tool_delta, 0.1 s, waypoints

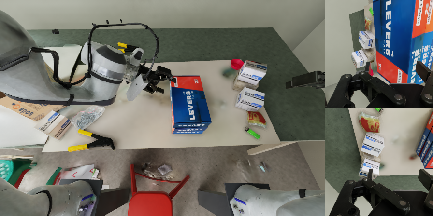R 439 328 267, 2 89 45, -100 1 1, 88. L 31 468 378, 83 55 2, -55 83 1, 88. Camera 702, -1 87 50, 100 1 0

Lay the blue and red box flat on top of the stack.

R501500500500500500499 L508495478497503499501
